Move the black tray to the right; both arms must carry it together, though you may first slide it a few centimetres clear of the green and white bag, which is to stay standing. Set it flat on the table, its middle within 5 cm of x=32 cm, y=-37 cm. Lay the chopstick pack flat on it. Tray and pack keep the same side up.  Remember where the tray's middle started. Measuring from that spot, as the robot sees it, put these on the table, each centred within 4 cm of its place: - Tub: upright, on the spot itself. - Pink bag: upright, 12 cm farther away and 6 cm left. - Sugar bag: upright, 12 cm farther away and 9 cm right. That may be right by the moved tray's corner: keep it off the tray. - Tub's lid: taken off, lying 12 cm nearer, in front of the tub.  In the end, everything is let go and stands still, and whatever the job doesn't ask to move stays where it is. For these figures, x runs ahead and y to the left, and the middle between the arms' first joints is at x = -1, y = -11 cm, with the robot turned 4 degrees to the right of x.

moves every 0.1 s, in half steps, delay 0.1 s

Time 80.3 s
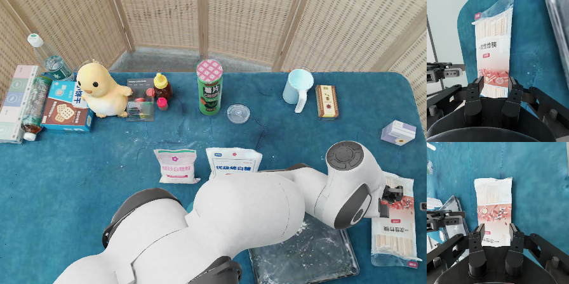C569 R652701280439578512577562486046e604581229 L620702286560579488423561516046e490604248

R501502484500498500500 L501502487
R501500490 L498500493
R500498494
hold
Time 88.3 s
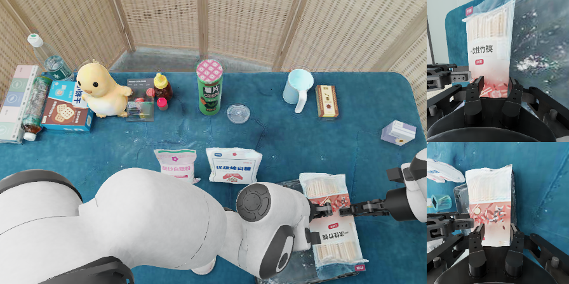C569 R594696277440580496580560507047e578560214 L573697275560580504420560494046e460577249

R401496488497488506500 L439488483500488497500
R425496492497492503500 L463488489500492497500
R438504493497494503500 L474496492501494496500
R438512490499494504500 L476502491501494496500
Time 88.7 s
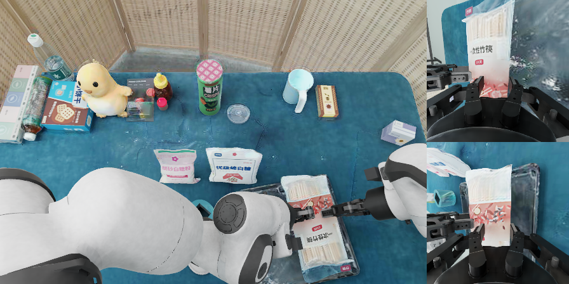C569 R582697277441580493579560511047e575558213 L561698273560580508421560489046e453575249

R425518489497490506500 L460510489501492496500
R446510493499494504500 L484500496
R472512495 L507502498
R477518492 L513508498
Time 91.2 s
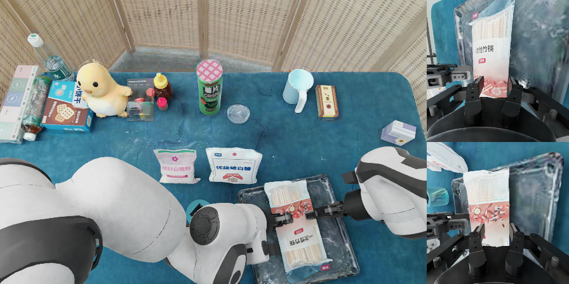C569 R577705277443582491580558515047e574560216 L549705271557581510420558486046e451576248

R525414497504498470500 L470414491492500534500
R523408497504500465500 L466408495492498537500
R524414495504500467500 L467412494492498534500
R520438494504500476500 L473440493493500524500
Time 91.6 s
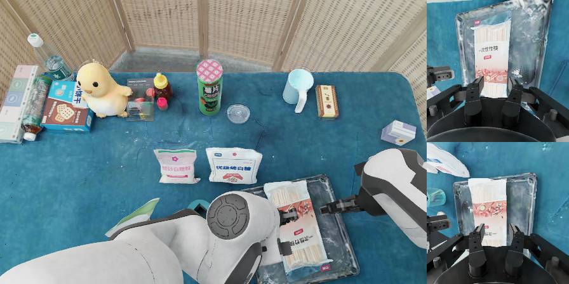C569 R583686278463593495591537517047e568553199 L544686270536593506408537484046e452557219

R514456494501500482500 L479456499496500518500
R506484494500500492500 L487484499497498509500
R501496496 L491498497
R500504494 L494506500
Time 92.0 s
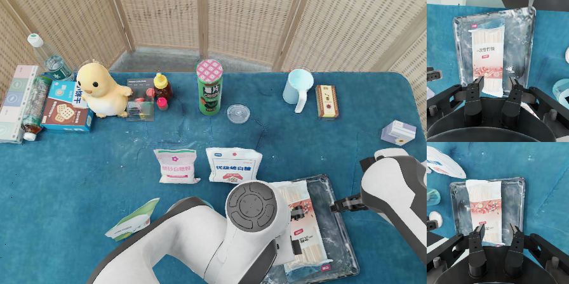C569 R584681278470595496594530517046e565552190 L542680269529596504406529483046e453554206

L494504500
L496502501
L494502500
L496502499
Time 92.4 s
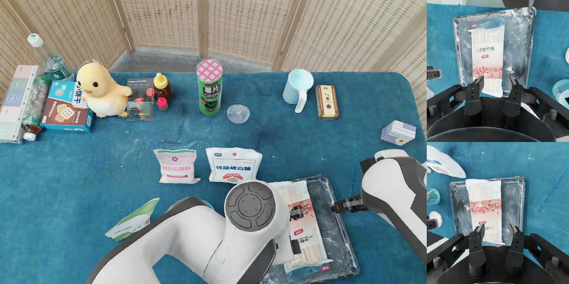C569 R584681278470595496594530517046e565552190 L541680270529596504406529483046e453554206

hold
hold
hold
hold
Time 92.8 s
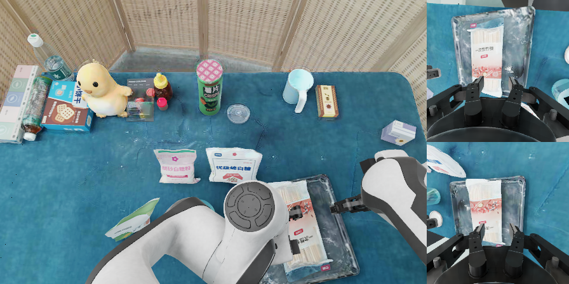C569 R584681278470595496594530517046e565552190 L541680269529596504406529483046e453554206

hold
hold
hold
hold
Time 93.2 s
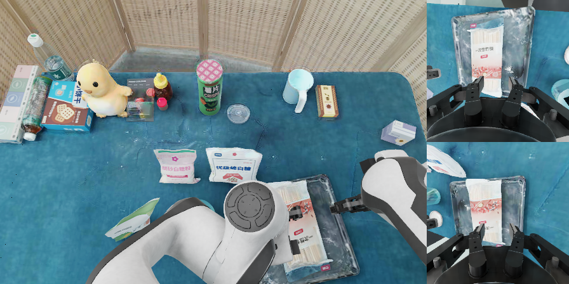C569 R584681278470595496594530517046e565552190 L541680269529596504406529483046e453554206

hold
hold
hold
hold
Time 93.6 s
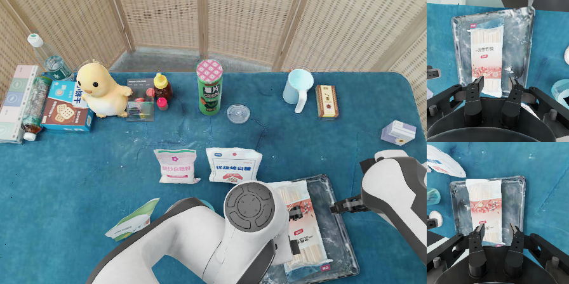C569 R584681278470595496594530517046e565552190 L541680269529596504406529483046e453554206

hold
hold
hold
hold
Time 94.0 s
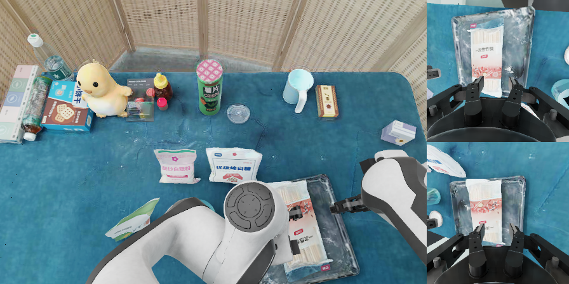C569 R584681278470595496594530517046e565552190 L541680269529596504406529483046e453554206

done
